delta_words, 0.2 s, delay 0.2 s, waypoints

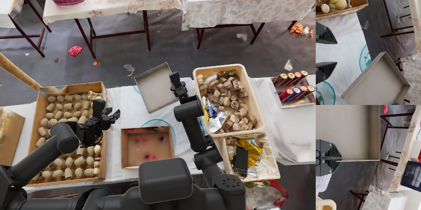R 84 980 607, -17 57 80, 91 -22 35, 2. L -245 921 381, 22 69 69, 95 -1 -30, 37. Camera 1185, -2 91 41, 100 2 0

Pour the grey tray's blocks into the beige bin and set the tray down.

R left 50 down 100 near 50 tipnear 6 cw 5 tipleft 10 close 2 L right 0 ccw 1 open 1
